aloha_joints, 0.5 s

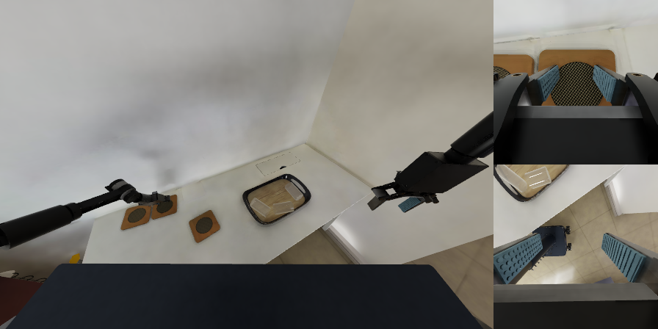R joints 30 3 -113 106 115 32, 334 -433 452, 1 3 -100, -5 -100 -3, 84. L joints 31 32 -70 125 -37 127, 620 561 36, 48 18 -86, 35 -94 0, 55. Torso joints 351. Base. Camera 109 -2 844, 74 0 -68, 0 -100 0
[0.544, 0.553, -1.216, 2.182, -0.638, 2.218, 0.65, 0.524, 0.047, -1.969, 1.841, 2.014, 0.565, 1.00, 0.351, 0.000, 0.000, 0.000]

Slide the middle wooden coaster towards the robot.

[0.531, 0.772, -0.843, 2.029, -0.538, 2.421, 0.64, 0.524, 0.048, -1.968, 1.841, 2.014, 0.565, 1.00, 0.351, 0.000, 0.000, -0.001]
